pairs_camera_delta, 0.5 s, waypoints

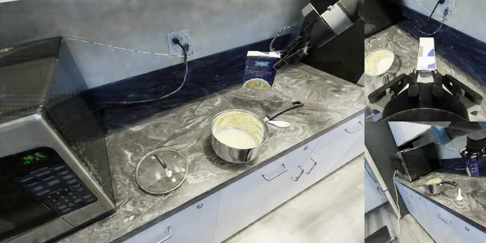R 343 -210 625, -53 45 72, 37 -64 68, 39. Camera 492, -8 -74 -67

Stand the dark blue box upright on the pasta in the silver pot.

position x=-102 y=+88 z=-123 rotation rx=+0.6 ry=+7.7 rz=+4.9 grip=-39
